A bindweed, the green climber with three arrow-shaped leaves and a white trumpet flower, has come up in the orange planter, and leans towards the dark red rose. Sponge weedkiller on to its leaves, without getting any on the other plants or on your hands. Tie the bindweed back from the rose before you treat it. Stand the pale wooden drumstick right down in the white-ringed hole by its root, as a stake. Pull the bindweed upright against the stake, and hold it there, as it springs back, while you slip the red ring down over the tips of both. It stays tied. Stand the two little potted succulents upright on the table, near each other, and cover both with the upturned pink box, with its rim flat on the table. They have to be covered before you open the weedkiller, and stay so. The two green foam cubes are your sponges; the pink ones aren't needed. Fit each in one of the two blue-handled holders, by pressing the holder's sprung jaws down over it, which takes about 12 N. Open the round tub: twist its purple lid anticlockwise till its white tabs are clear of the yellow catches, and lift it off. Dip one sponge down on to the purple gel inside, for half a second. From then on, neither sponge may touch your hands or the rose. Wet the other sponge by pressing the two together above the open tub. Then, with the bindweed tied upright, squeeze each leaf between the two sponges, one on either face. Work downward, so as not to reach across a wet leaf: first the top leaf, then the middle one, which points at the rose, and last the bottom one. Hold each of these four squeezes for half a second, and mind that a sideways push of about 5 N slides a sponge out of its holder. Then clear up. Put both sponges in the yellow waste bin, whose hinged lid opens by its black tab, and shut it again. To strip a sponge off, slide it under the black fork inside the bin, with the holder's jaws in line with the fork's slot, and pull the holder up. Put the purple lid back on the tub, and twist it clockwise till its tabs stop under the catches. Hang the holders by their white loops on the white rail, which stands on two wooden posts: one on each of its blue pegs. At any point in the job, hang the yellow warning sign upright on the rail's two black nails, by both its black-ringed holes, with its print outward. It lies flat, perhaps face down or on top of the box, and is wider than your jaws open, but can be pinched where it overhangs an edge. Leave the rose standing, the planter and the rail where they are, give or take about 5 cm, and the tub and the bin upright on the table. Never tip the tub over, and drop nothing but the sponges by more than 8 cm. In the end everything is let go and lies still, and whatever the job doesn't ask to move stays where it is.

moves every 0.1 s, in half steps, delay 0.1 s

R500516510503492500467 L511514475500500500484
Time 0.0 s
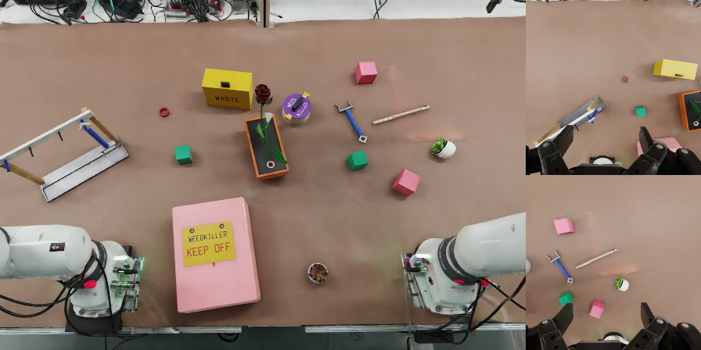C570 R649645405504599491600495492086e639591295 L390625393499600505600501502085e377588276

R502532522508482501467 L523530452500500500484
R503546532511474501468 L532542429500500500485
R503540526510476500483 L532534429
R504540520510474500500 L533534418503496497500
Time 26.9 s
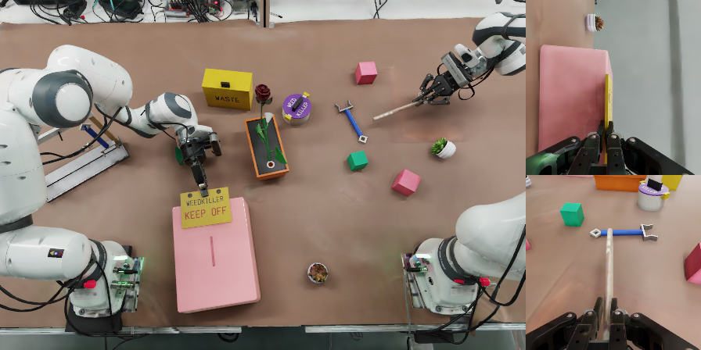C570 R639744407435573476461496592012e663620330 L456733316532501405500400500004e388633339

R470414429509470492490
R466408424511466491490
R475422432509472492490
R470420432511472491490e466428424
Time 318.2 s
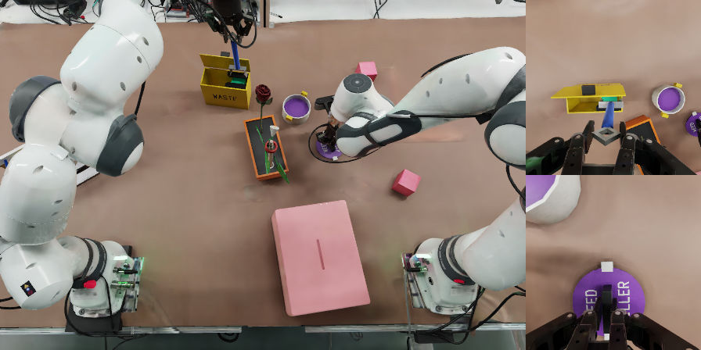C570 R562757372500600500597500525012e613604313 L479684422502600501598498483035e420622316

L493490495499496506490
L498494494
L497496497
hold
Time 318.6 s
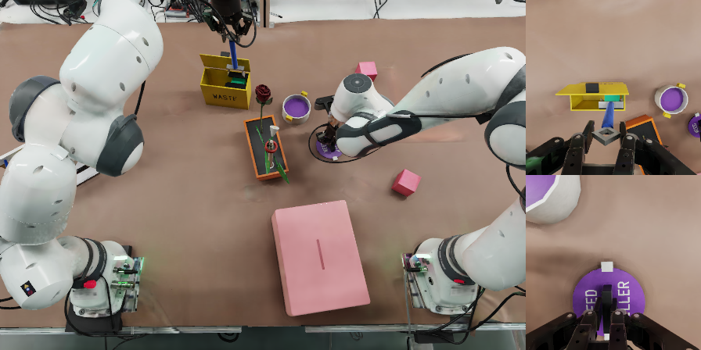C570 R562757372500600500597500525012e613604312 L478683421500600501599500484035e420622316

hold
R494460502 L468478483497494500490
R491418505 L436456467494490499490
R480400514 L415452451493488498490
R468394521 L402456435491488495490
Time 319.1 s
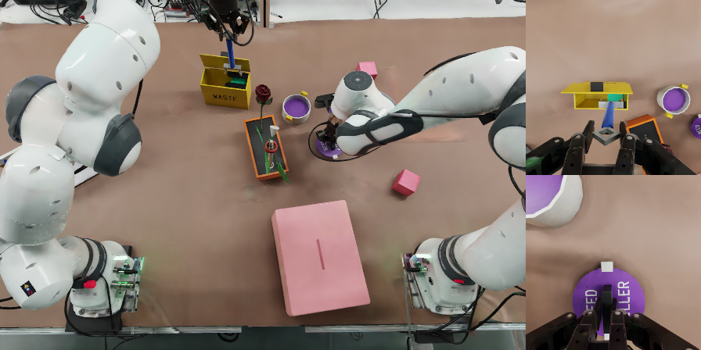C570 R562752373500600501597499524012e614603311 L474681421499600501599501487035e419620315

R460406527 L401470424491490495490
R467438522 L427488431492492494490
R462458529496500501490 L433500428493494495490
R454468535 L433506428496494495490
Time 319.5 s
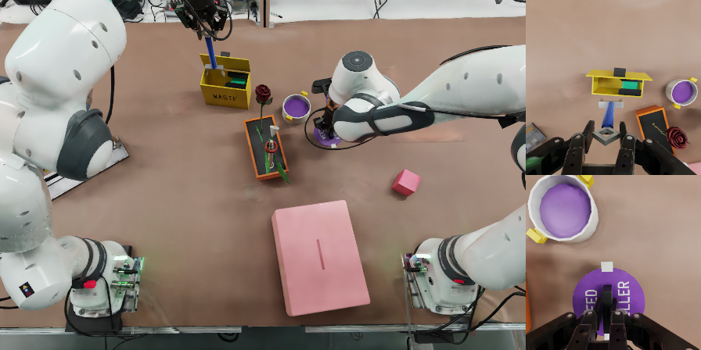C570 R557738376501600502597499524012e617598304 L461674415500600497600500492035e412609308

R443466542 L425508427496492495490
R448476538 L439506439498492494490
R436494542496502501490 L435506434498492494490
R430512547496504501490 L433506431498492494490
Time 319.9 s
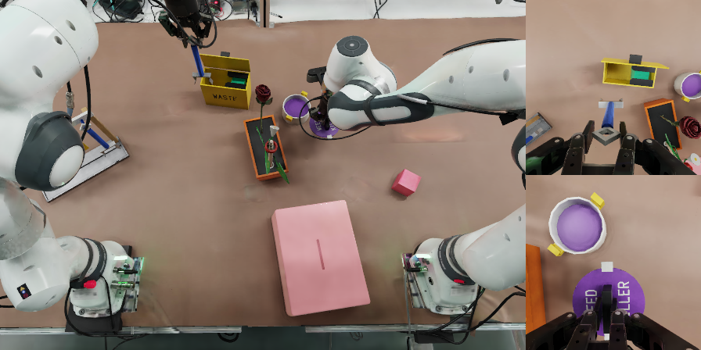C570 R553731381500600503597499524012e616599305 L451674408500600495600500496035e405601301

R421524555494504502490 L426508426498492494490
R430530547494504499490 L442508436498494494490
R433544550494504499490 L440508433498494494490
R432556553494506499490 L436510431499492496490
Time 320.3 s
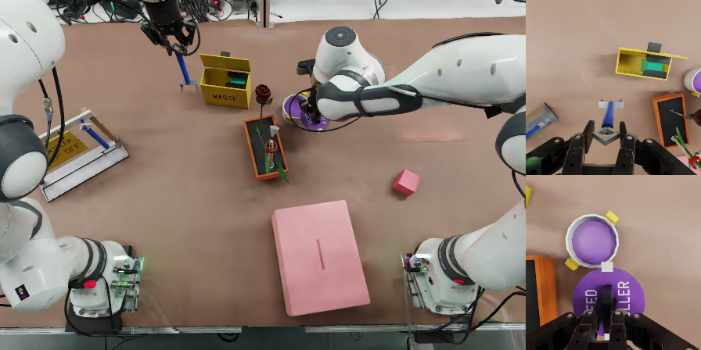C570 R544730386499600502597500524012e613602309 L441674401500600494600500499035e396595295

R431564557496506498490 L429512426499492496490
R443558550497504497490 L445512437499494493490
R461546537 L444512432501494492490
R478534526 L440512430501492492490
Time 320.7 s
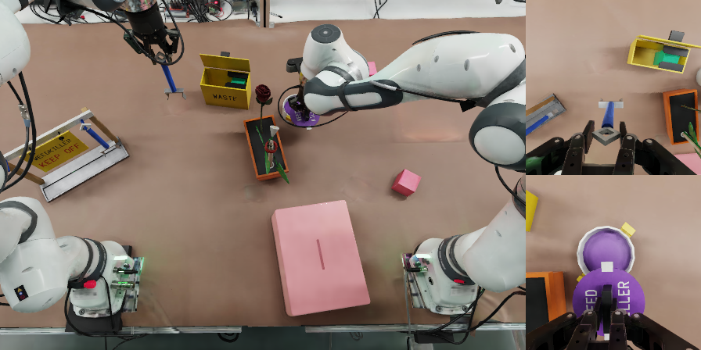C570 R536735391498600501597502522012e609608315 L431675394499600492600501503035e386591289

R491522520 L433514425499492493490
R496516517 L451514434501494492490
R497514515 L448514434501494492490
R497516513 L444516432501494492490
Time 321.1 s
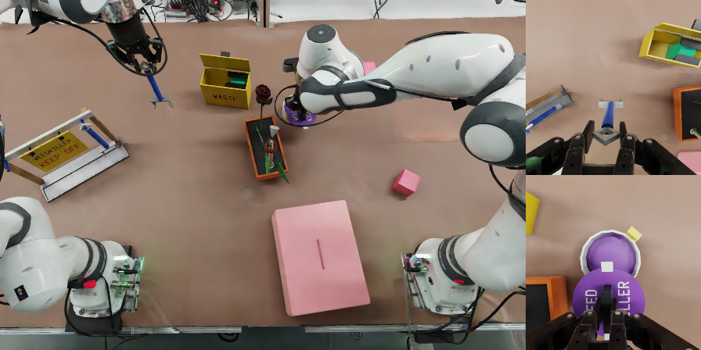C570 R535736393498600500597502522012e607611317 L421675387500600492600501507035e375589283

R497516513 L433518428499492493490
R497518513 L448516440501494492490
R497516513 L448516437501494492490
R499516511 L445518434502492493490
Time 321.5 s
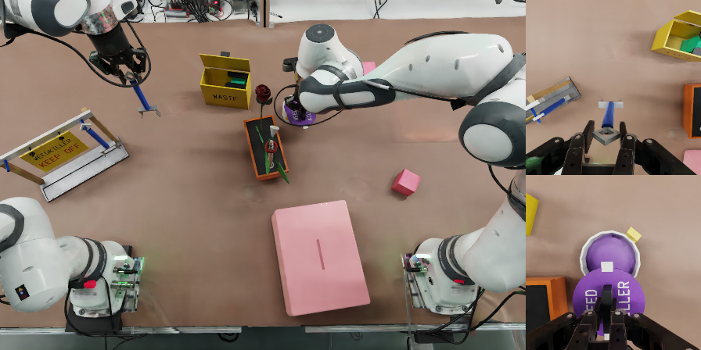C570 R535736393498600500598501522012e607611318 L412677380500600491599501511035e365589277

R498516510 L439520429503492495490
R498516510 L453518437502494493490
R498516510 L452516433504494492490
R498516510 L448518431504494492490
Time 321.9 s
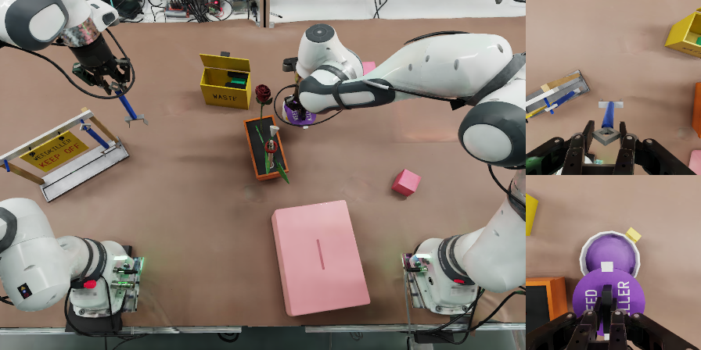C570 R535737393498600500598501522012e607611318 L402678373500600490599501515035e356590271

R498514510 L440520428503492495490
R498514510 L455518436503494495490
R498510507 L452518433503494495490
R498506504 L450520430503494495490
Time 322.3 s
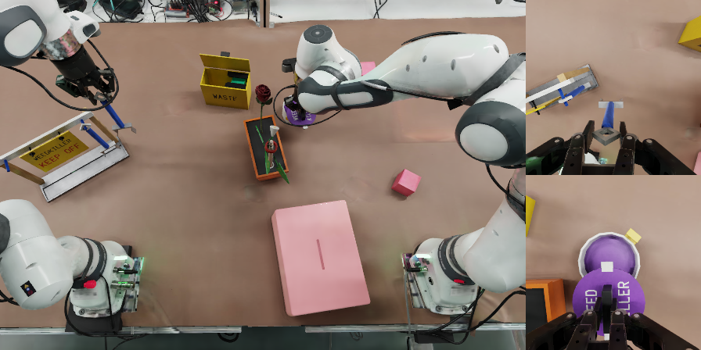C570 R535738394500600500598500522012e606612318 L392680367501600491598501520035e348592263

R500502503 L440522425502492496490
L455518433502494496490
L454518432503494495490
L453520430503494495490
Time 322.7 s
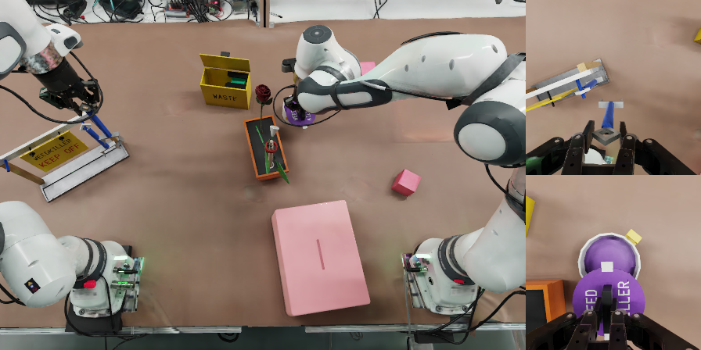C570 R534738394500600500598500522012e606612319 L383682360501600491597501524035e342596254

L443524425502492496490
L458520436503494495490
L456522435505494496490
L454524435505494496490
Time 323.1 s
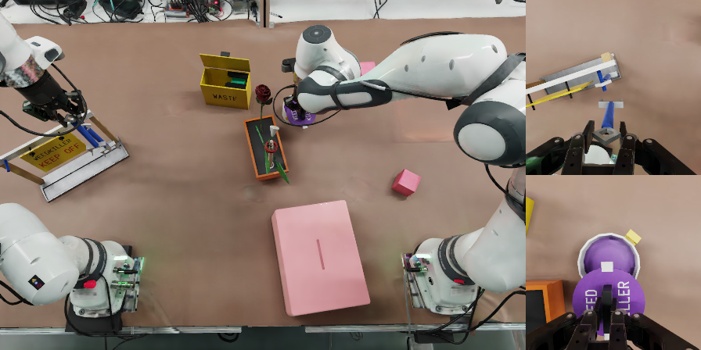C570 R535738394500600501598500521012e606613319 L373684353501600491596502528035e338600245

L446528428505492496490
L462524441505494496490
L460526439506494495490
L457528439506496495490
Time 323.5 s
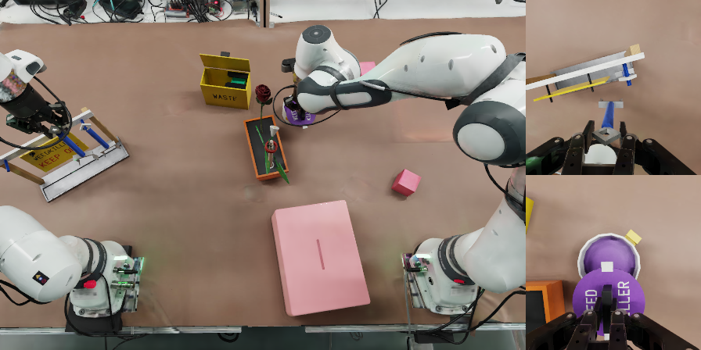C570 R535738394500600500598500521012e606613319 L363687345500600492594503534035e336605235

L448532434505494496490
L464528444505498493490
L463530445505498493490
L458532443508498494490
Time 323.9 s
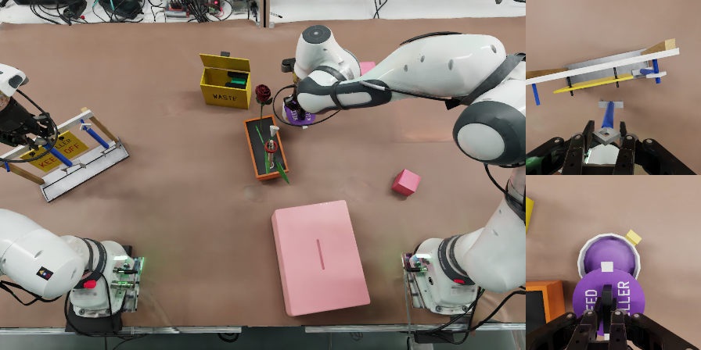C570 R534738394500600500598500521012e606613319 L354690339499600492592504540035e337610226

L449536441506496495490
L465532451508500494490
L465534451508500494490
L461536452509498495490
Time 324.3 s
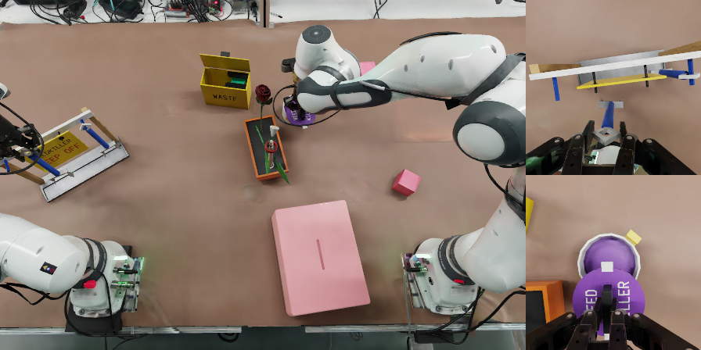C570 R534738394500600500598500521012e606613319 L343693332499600493589504545035e339615217

L452540449509496495490
L468534459508500494490
L467538463509498495490e514562442
L467538470510496497490e514560447
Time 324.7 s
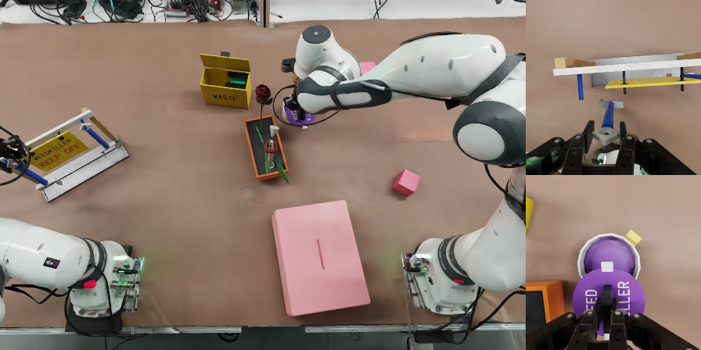C570 R534738394500600500598500521012e606613319 L333697326498600495586504551035e343620210

L468542474512496498490
L477538478512496495490
L493530488512500495490
L503530503512504495490
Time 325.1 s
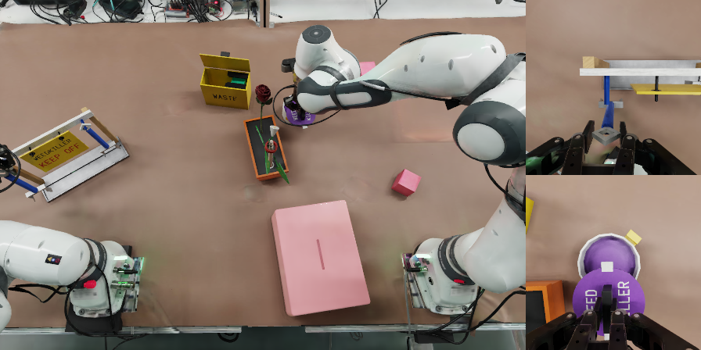C570 R534738394500600500598500521012e606613319 L324701321497600496582505557035e346624206

L510532512510506497490
L512534518509508495490
L515532519507508496490
L515530519506508495490e480516498
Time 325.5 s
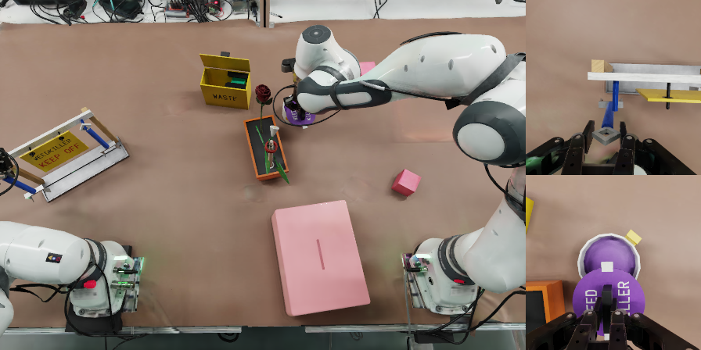C570 R534738394500600500598500521012e606613319 L322704321497600498581503559035e346625205

L515530519505508496490e477514501
L517530520505508496490
L518528522505508496490
L521522519505506496490
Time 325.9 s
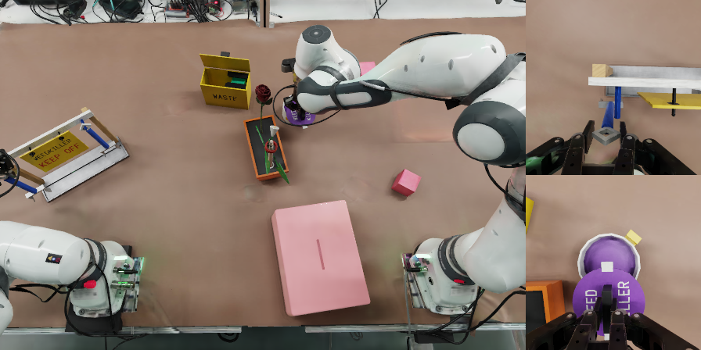C570 R534738394500600500598500521012e606613319 L320707321498600499581502559035e345626205

L521518516503506497490
L521514513503506497490
L521512513503506497490
L523512512503506497490
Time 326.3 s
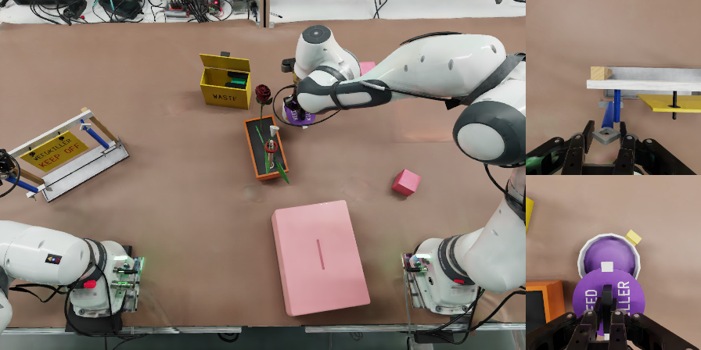C570 R534738394500600500598500521012e606613319 L320708322498600500581502558035e344626205

L523512512503506497490
L523512512503506497490
L523512512503506497490
L523512512503506497490
L522512511
L516510507
L508506504
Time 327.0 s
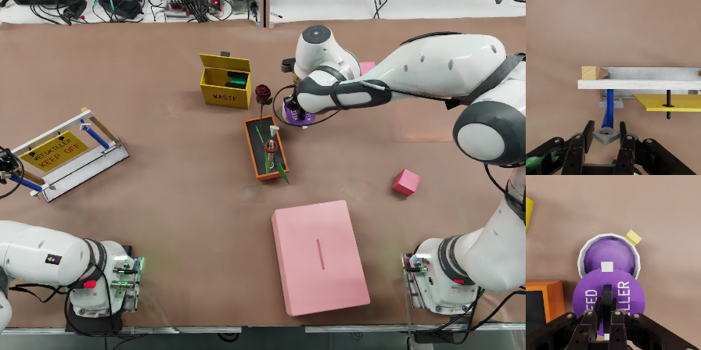C570 R534738394500600500598500521012e606613319 L322709323499600501582501557035e343626205

hold
hold
hold
L497496500
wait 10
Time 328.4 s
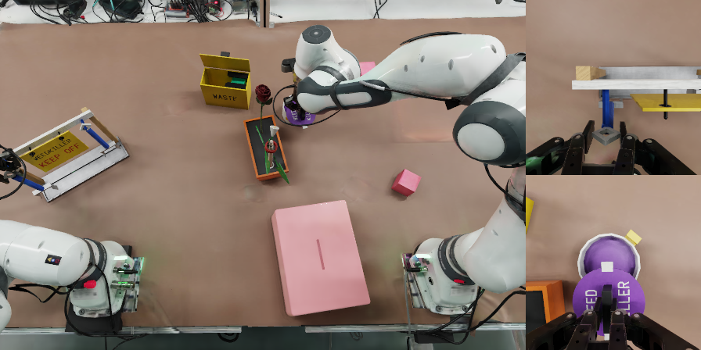C570 R534738394500600500598500521012e606613319 L323710324499600501583500556035e343626205

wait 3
R495502519 L497500505
R492504538 L493500514
R492504540 L493502514
R488510549 L495502512
R487516550 L496504511
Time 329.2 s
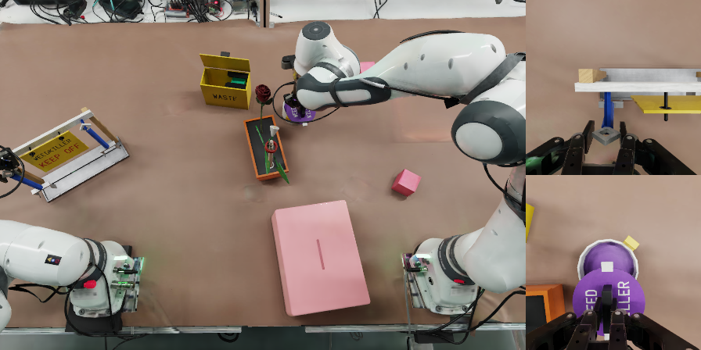C570 R534737397500600501598499521012e605614320 L322709324499600502583500556035e343626205

R485518548 L498506510
R488516541 L499506508
R489518537 L498506507
R491518533497496500490 L498506507
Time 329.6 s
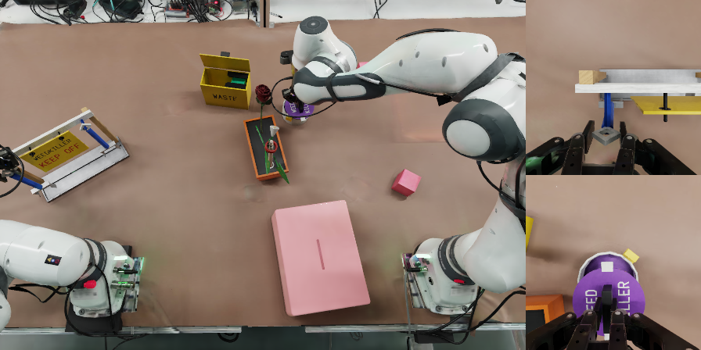C570 R533738402501600501598499519012e604617322 L322709324499600502583500556035e342626206

R491518530 L498506507e477498513
R492516528 L498506507e477500513
R493520524 L498506507
R494524518 L501504507
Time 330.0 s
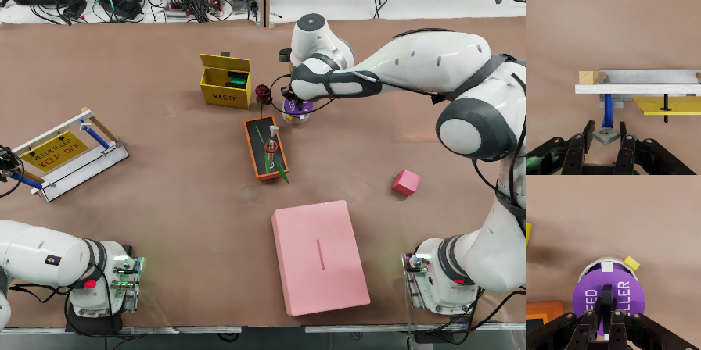C570 R533739405501600500598499519012e603620324 L321709325499600502583500556035e342626206

R496522514 L499504506
R496518511 L499504506
R495512512 L499504506
R496510514 L499504506
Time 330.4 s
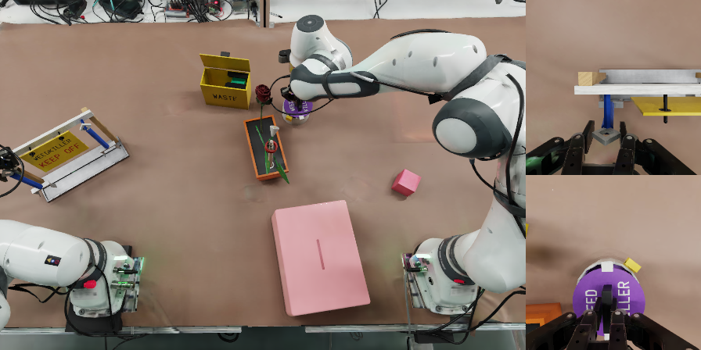C570 R533741405501600500598499519012e602621325 L321709325499600502583500556035e342627206

R496508514 L499504506
R495510512 L499504506
R496510511 L501504504
R496510511
R496510511
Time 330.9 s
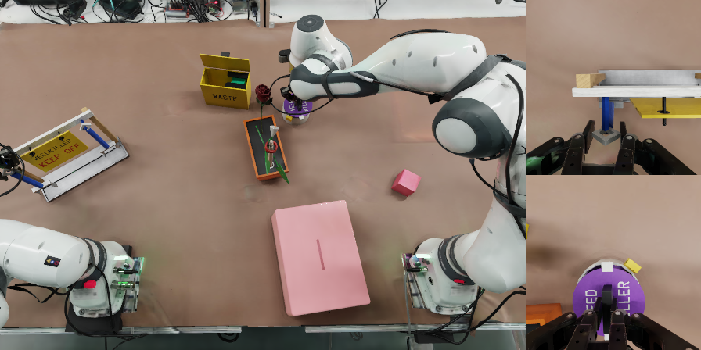C570 R533741405501600500598499519012e602621325 L322709326499600502583499556035e340627207

R496510511 L496500495
R496510511 L496500495
R496510511 L496500495
R498508510 L499502496
